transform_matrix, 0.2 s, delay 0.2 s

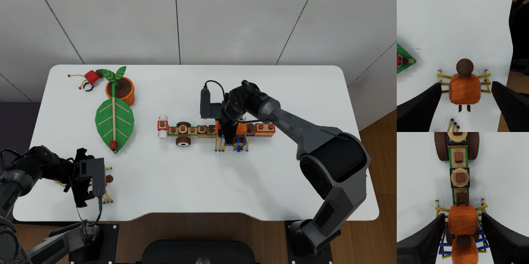R 327 -90 97, 6 15 -99, 100 -6 6, 58. L 158 294 84, 2 -26 -97, -99 -15 2, 76. Camera -1 -1 854, 38 -1 -93, -2 -100 1
right matrix: 0.047 0.997 0.064 0.327 0.988 -0.056 0.146 -0.090 0.149 0.056 -0.987 0.097; gripper: 0.058
left matrix: 0.150 -0.988 0.021 0.158 -0.954 -0.151 -0.259 0.294 0.259 0.018 -0.966 0.084; gripper: 0.076

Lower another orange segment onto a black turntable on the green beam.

right matrix: 0.047 0.997 0.063 0.327 0.988 -0.056 0.146 -0.090 0.149 0.055 -0.987 0.097
left matrix: 0.150 -0.988 0.024 0.158 -0.954 -0.151 -0.258 0.294 0.259 0.016 -0.966 0.082
